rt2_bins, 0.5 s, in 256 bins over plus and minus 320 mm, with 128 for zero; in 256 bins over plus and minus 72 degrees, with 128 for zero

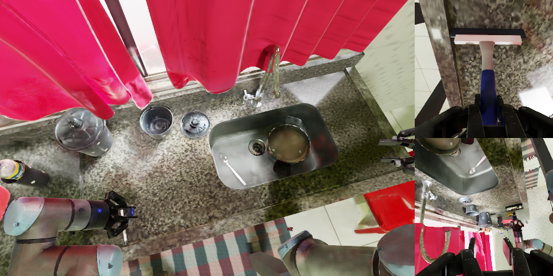R 354 -512 356, 39 82 -41, -89 45 5, 45. L 396 209 149, -4 -48 -88, 100 0 -5, 26. Camera 289 -16 919, 36 -9 -93, -25 -97 0

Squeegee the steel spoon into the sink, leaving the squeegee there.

0 128 128 128 128 128 128 125 128 117 128 127 128 128 255
